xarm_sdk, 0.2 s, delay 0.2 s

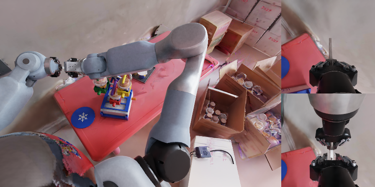R 646 -105 305, 80 33 -51, 60 -45 66, 27. L 672 -85 299, 65 -22 -73, 59 -45 67, 11. Camera -22 -100 883, 44 -33 -83, -59 -81 0
right.set_servo_cartesian([645.7, -104.8, 304.6, 127.5, -33.9, 89.1])
right.set_gripper_position(222)
left.set_servo_cartesian([672.5, -85.2, 298.6, 137.3, -9.4, 61.3])
left.set_gripper_position(90)

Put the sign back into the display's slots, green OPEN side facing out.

right.set_servo_cartesian([654.9, -103.4, 301.3, 127.3, -33.5, 89.2])
right.set_gripper_position(233)
left.set_servo_cartesian([672.6, -85.3, 298.8, 137.4, -9.4, 61.3])
left.set_gripper_position(0)
